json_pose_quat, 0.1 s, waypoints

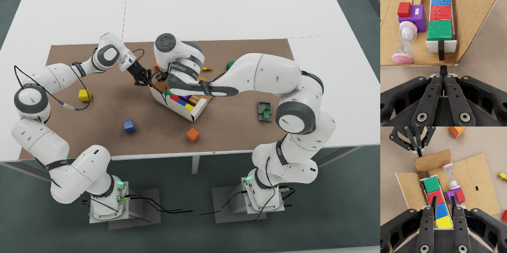R 443 55 254, 35 6 -94, 57 -80 16, 25. L 521 168 68, -43 -58 -70, -79 61 -2, 1. Camera -234 -6 1111, 43 -3 -90, -5 -100 1
{"right": {"position": [0.443, 0.055, 0.254], "rotation": [0.029, 0.933, 0.311, 0.177], "gripper": 0.025}, "left": {"position": [0.521, 0.168, 0.068], "rotation": [0.345, 0.404, -0.828, 0.181], "gripper": 0.001}}

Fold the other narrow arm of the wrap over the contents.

{"right": {"position": [0.485, -0.007, 0.256], "rotation": [0.058, 0.995, 0.081, 0.027], "gripper": 0.000}, "left": {"position": [0.485, 0.126, 0.085], "rotation": [0.341, 0.418, -0.824, 0.175], "gripper": 0.000}}
